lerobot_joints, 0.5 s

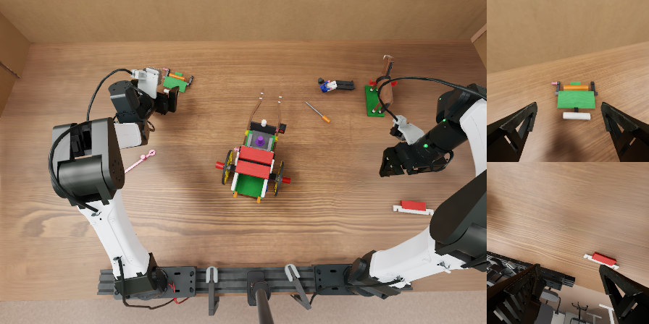R joints -25 106 81 -80 -4 -36, 255 -361 123, -20 18 -96, 14 -97 -21, 84. L joints 8 132 68 38 24 14, 566 270 53, 88 -28 -39, -32 -95 -3, 92. Camera 59 26 791, 32 0 -95, -2 -100 0
{"right_j1.pos": -25.4, "right_j2.pos": 105.8, "right_j3.pos": 81.2, "right_j4.pos": -80.3, "right_j5.pos": -4.5, "right_j6.pos": -36.2, "right_grip.pos": 92, "left_j1.pos": 8.3, "left_j2.pos": 131.7, "left_j3.pos": 67.7, "left_j4.pos": 38.4, "left_j5.pos": 24.4, "left_j6.pos": 13.6, "left_grip.pos": 100}

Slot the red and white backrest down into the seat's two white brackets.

{"right_j1.pos": -32.5, "right_j2.pos": 116.3, "right_j3.pos": 88.9, "right_j4.pos": -83.8, "right_j5.pos": 7.5, "right_j6.pos": -29.5, "right_grip.pos": 93, "left_j1.pos": 7.9, "left_j2.pos": 132.2, "left_j3.pos": 66.9, "left_j4.pos": 37.4, "left_j5.pos": 26.0, "left_j6.pos": 13.8, "left_grip.pos": 100}
